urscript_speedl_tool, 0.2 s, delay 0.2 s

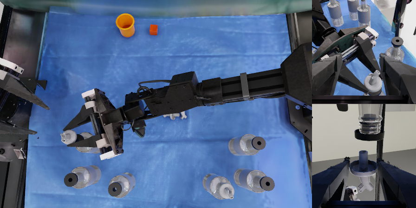R -207 489 47, -92 19 -34, 34 1 -94, 30. L -230 382 69, 88 33 -33, -37 6 -93, 42. Camera 680, -3 97 24, 100 4 0

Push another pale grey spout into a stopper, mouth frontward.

speedl(in_tool([0.001, -0.001, 0.003, 0.00, 0.00, 0.00]), a=5) # right
rq_move(255) # right
speedl(in_tool([0.000, 0.000, 0.000, 0.00, 0.00, 0.00]), a=5) # left
rq_move(97) # left
